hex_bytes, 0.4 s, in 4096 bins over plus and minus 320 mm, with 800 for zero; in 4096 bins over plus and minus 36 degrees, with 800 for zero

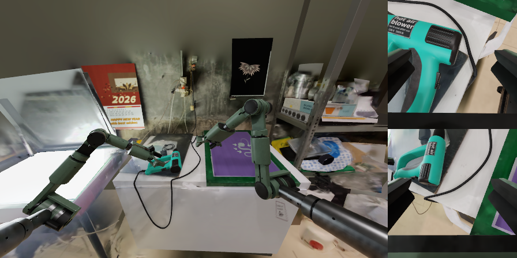R 52 348 584, -47 76 45, 88 35 33, 75. L -180 442 585, 71 64 29, 40 -3 -91, 75. Base. Camera 555, 0 39 92, 100 0 0

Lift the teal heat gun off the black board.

800800800800800800000800800800800800800000879829800
